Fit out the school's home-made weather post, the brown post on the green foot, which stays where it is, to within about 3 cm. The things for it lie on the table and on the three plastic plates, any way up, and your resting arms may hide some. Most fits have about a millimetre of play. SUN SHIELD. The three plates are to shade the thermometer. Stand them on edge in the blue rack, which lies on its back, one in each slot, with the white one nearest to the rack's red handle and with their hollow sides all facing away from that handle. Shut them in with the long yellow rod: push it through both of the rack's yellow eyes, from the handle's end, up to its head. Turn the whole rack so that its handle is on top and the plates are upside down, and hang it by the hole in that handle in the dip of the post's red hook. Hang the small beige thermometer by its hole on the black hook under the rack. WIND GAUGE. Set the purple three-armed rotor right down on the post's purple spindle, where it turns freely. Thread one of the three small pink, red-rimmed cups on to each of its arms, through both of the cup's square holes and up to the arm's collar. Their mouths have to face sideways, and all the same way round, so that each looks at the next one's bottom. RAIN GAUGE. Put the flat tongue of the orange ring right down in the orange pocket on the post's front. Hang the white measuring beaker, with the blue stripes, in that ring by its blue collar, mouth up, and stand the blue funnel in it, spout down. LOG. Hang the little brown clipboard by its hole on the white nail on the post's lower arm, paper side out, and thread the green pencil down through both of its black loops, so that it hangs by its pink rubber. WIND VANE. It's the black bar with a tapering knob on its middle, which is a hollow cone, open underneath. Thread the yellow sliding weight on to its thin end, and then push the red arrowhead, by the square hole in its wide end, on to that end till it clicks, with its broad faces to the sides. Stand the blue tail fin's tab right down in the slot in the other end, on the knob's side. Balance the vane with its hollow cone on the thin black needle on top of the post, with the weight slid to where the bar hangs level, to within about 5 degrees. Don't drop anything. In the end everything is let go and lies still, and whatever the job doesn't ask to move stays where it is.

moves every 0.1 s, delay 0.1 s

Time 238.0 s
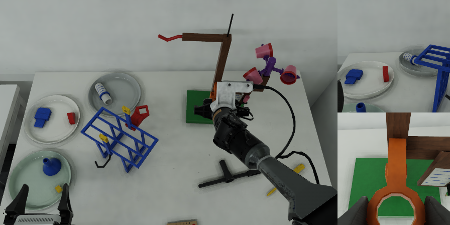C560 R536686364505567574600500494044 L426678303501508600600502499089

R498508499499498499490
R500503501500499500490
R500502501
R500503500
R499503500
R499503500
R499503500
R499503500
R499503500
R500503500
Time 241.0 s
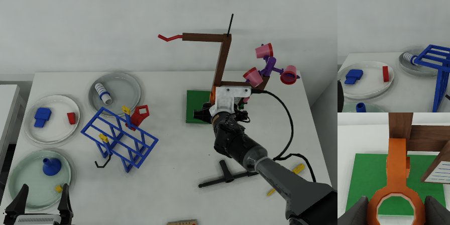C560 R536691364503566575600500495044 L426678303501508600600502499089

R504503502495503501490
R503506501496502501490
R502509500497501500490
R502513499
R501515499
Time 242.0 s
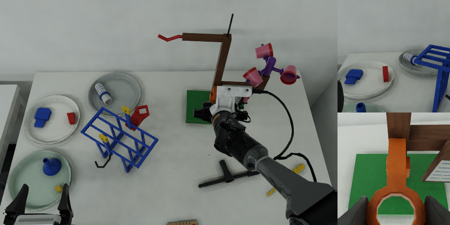C560 R536690364503567574600503494044 L426678303501508600600502499089

R500502500
R500502500
R500502500
R499503499
R498504498500500501490
R500504499
R503505500500501500490
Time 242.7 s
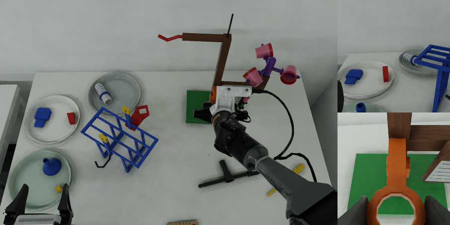C560 R536691364503567574600503494044 L426678303501508600600502499089

R505505501
R505502501
R506499500500501500490
R506497500
R503498499501500500490
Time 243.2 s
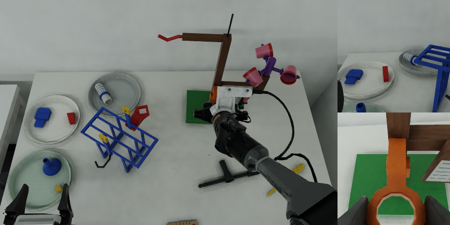C560 R536691364502566575600503494044 L426678303501508600600502499089

R500498497
R498498496
R499501496
R500504496499501499490
R501505497
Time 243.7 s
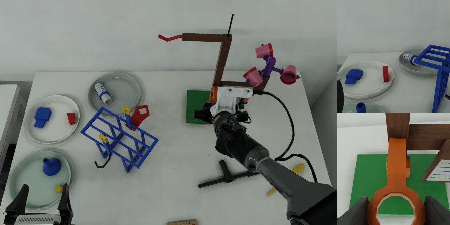C560 R536691364502566575600504494044 L426678303501508600600502499089

R499503499
R498502501
R501502502
R503503504499502499490
R503500502500501499490
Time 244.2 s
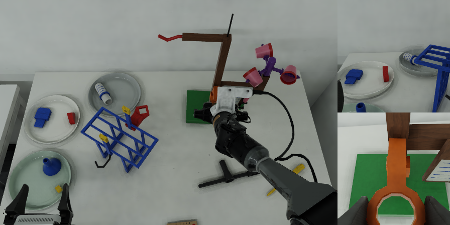C560 R536691364502566575600504494044 L426678303501508600600502499089

R504498499501501500490
R504498499
R504502500
R503505500499501499490
R503508500
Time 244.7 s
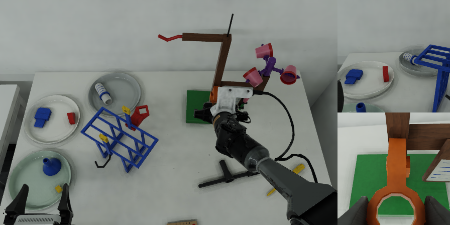C560 R536691364502566575600504494044 L426678303501508600600502499089

R503510500498500498490
R503513500497500498490
R503514500497500497490
R503517500497500497490
R502520500496500497490
R502521500496500497490
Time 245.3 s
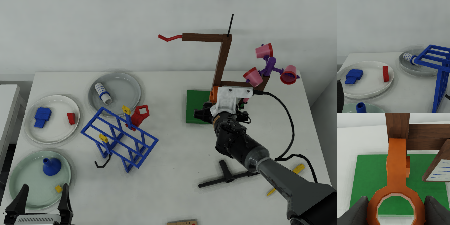C560 R536691364502566575600504494044 L426678303501508600600502499089

R502524500496500497490
R502527500495500497490
R500500500500500500490
R500500500
R500503500
R500503500
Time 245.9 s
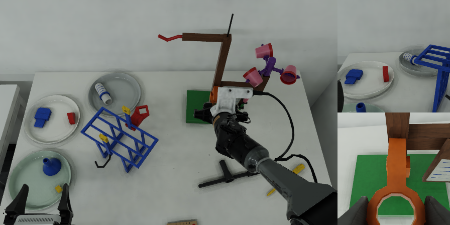C560 R536691364502566575600505494044 L426678303501508600600502499089

R500503499
R499504498
R502505499
R505506501499501500490
R507507502
R507506502
R507503501500502500490
R507500501
R507499500501502500490
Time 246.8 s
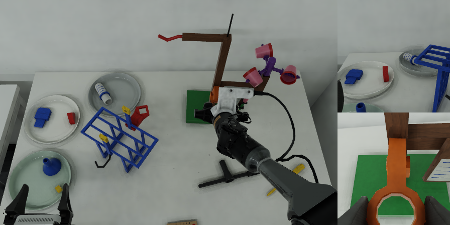C560 R536691364501566575600506494044 L426678303501508600600502499089

R504499499
R502500497501500499490
R500500497
R501503497500500498490
R502505497499501498490
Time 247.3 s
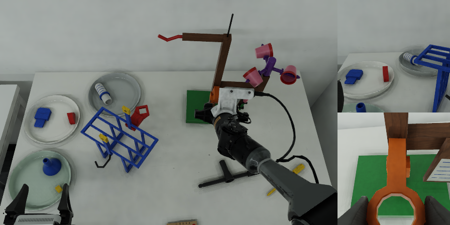C560 R536691364500565576600506494044 L426678303501508600600502499089

R502506497498502497490
R501505499499502498490
R500503501
R501503503
R503504504
R505501502500502499490
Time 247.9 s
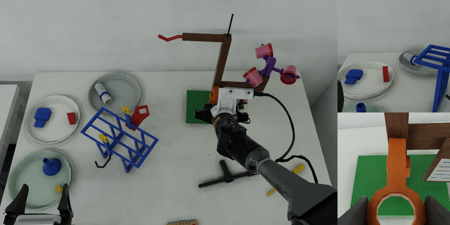C560 R536691364501565576600506494044 L426678303501508600600502499089

R505499500500501500490
R505499500
R504503501
R504506501499501498490
R504508502498501498490
R503511503497501497490
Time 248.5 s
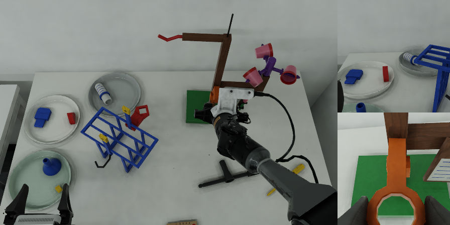C560 R536691364501565576600506494044 L426678303501508600600502499089

R503511503497501497490
R504513503497502497490
R504516503496502497490
R504518503496501496490
R505521502495501496490
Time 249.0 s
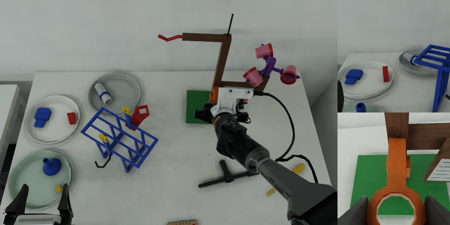C560 R536691364501566576600505494044 L426678303501508600600502499089

R505523502495501495490
R505526502494501495490
R503527501494500496490
R500500500500500500490
hold
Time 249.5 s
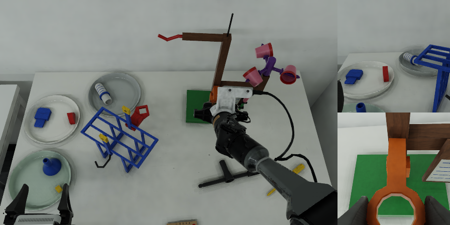C560 R536691364502566575600504494044 L426678303501508600600502499089

R500503500
R500504500
R503497501498501499490
R505490502497502498490
R504489501496501497490
R503490499495500497490
R502494499496500498490
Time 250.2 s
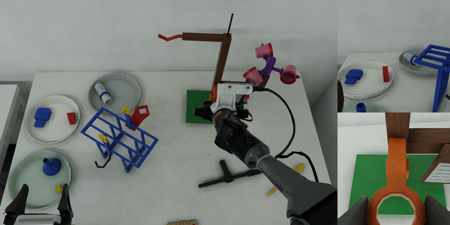C560 R536689364503568573600502494044 L426678303501508600600502499089

R501496499
R501497500
R501497500
R501497501
R500497501
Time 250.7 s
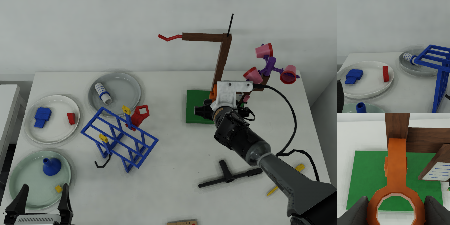C560 R536689364503570571600501495044 L426678303501508600600502499089

R500497500
hold
hold
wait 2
R497498496502499499490
R495497493503498497490
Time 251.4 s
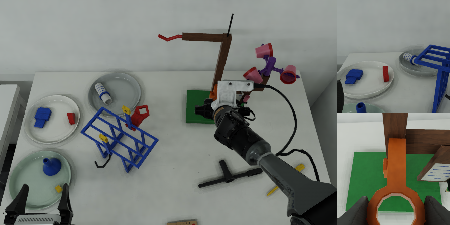C560 R537688364504570571600501494044 L426678303501508600600502499089

R495501494503498498490
R496504496502498498490
R497507499
R497506500
R498501500501499500490
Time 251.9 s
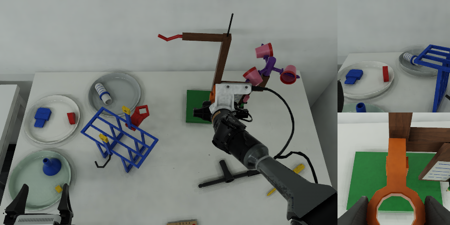C560 R536688363504568573600500494044 L426678303501508600600502499089

R501498500501499500490
hold
hold
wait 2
R501501499
R500504499
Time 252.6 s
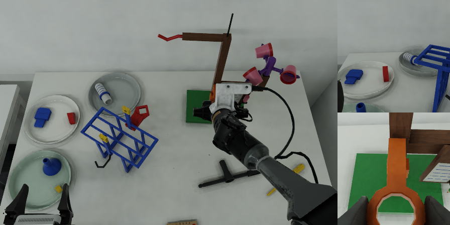C560 R536688363504568573600500495044 L426678303501508600600502499089

R500505500
R500506501
R500507501
R500508500
R501511500
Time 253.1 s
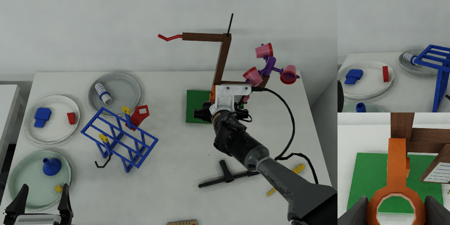C560 R536689363503567574600500496044 L426678303501508600600502499089

R501513500
R501513500
R501513501
R501514501
R501515500
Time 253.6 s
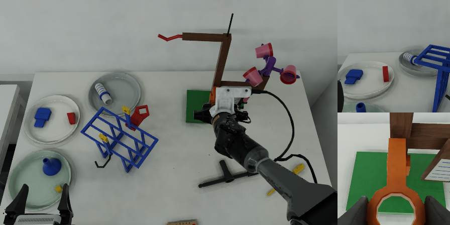C560 R536691363503566575600500496044 L426678303501508600600502499089

R500517500
R500518499
R499517499
R499517499
R499517499
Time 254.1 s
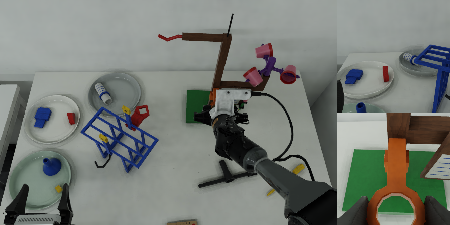C560 R536694364503566575600500496044 L426678303501508600600502499089

R499516499
R499515499
R500500500500500500490
hold
hold
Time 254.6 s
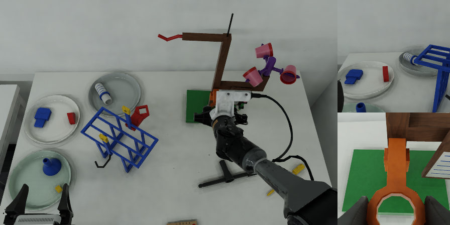C560 R536694364503565576600501495044 L426678303501508600600502499089

hold
R502502502499501500490
R505503503498502499490
R507503505498503499490
R507503504498503499490
R506506503497503499490
R505509503496503499490
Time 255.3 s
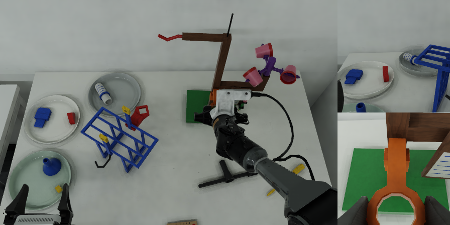C560 R536694364502566575600501496044 L426678303501508600600502499089

R504512503496503499490
R503512501496502499490
R501513500497501499490
R501512500
R501511500
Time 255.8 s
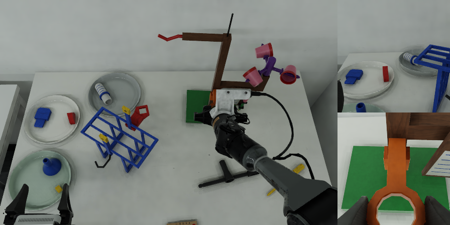C560 R536695364502568573600501496044 L426678303501508600600502499089

R501511500
R501511500
R501511500
R501511500
R501511500
R501510500
R500513499
R498515497499501498490
R497516496499500497490
R496517495500499496490
R498515497499500497490
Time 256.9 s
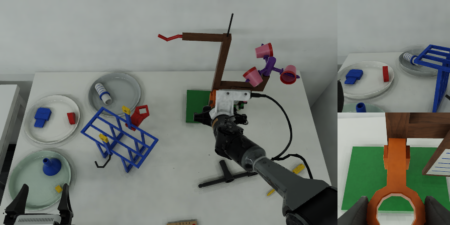C560 R536696364503567574600502495044 L426678303501508600600502499089

R500513499498500497490
R499513499498500497490
R499513498497500497490
R499514498497500497490
R499513498497500497490
R499513498497500497490
R499513498497500497490
R499513498497500497490
R499513498497500497490
R500511499498500498490
R501508500
R501506501499500500490
R500503501
R500507500
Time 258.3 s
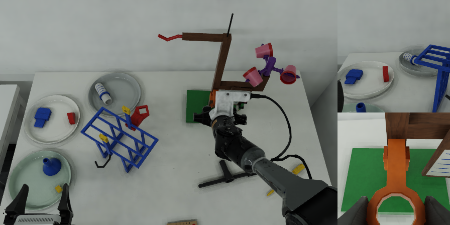C560 R536695364503566575600501494044 L426678303501508600600502499089

R501510500498500499490
R501511499
R501511499
R501511499
R501511499
R501511499497500498490
R501511499497500498490
R501510500
R501510500
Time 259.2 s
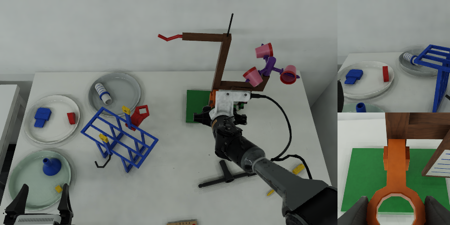C560 R536695364503566575600501494044 L426678303501508600600502499089

R501511499
R501512499
R501513499
R501513499
R501513499
R501513499
R501513499
R501513499
R501513499
R501513499
R501513499
R501513499
R501513499
R499512498
R498510497
R498510498
R499510499
R499510499
R499510498
R499510498
R499510499
R499510499
R499510499
R499510498
R499510498
R501504501499501499490
R503498503
R503494502
R502491502
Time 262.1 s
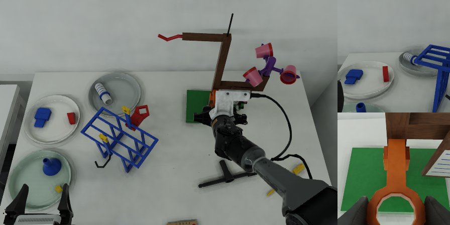C560 R536695364503567574600501495044 L426678303501508600600502499089

R501488502
R501484502
R500481502
R500479501
R501479500
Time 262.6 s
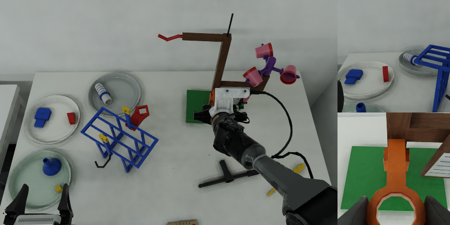C560 R536694364504569572600499495044 L426678303501508600600502499089

R501479500
R501482500
R500486500
R500488500
R501490500
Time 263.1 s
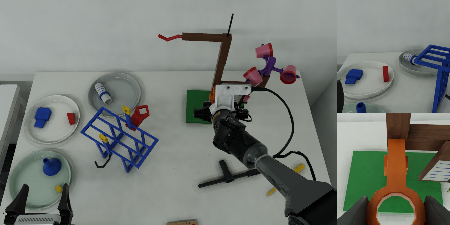C560 R536691364504568573600499495044 L426678303501508600600502499089

R501491500
R501491500
R500493500
R500496499
R499498499
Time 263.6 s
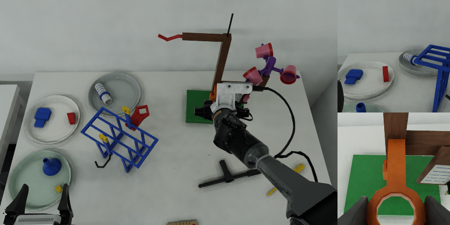C560 R537688364505567574600500494044 L426678303501508600600502499089

hold
hold
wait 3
R500495500
R500490499501499501490
R500496499
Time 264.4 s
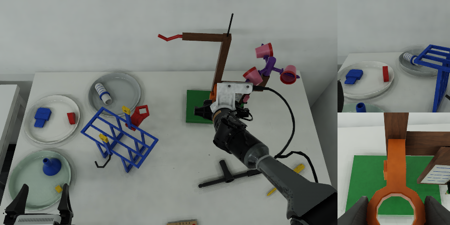C560 R536687364505567574600500493044 L426678303501508600600502499089

R500503499500499500490
R500509500499499499490
R500512500
R500512500498498498490
R500508500499498499490
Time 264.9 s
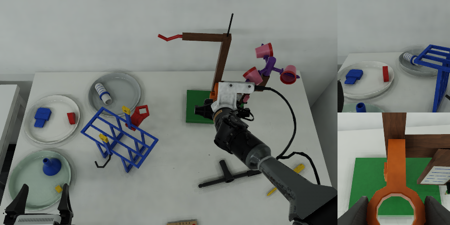C560 R536686364504567574600502493044 L426678303501508600600502499089

R500503500
R500503500
R500504501
R500503501
R501503501
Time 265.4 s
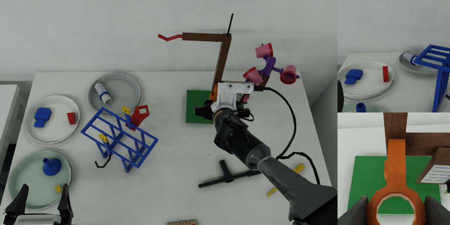C560 R536687364504567574600501493044 L426678303501508600600502499089

R501502501
R500502501
R500502501
R500502501
R500502501
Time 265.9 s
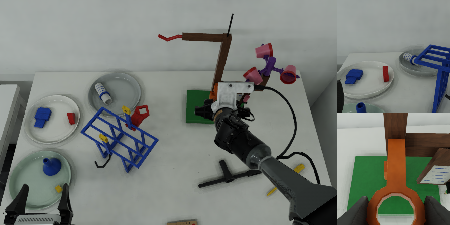C560 R536687364504567574600501494044 L426678303501508600600502499089

R500502500
R500503500
R500502500
R500502499
R500502499
R500502500
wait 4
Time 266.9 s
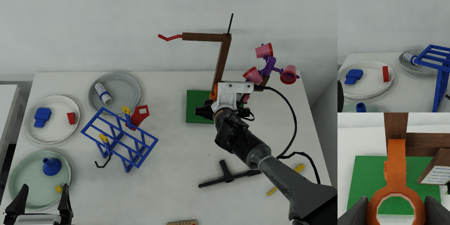C560 R536687364503567574600501495044 L426678303501508600600502499089

hold
R499502499
R497503499
R496505498
R495506498501499499490
R496506498
R496505499
R497505500
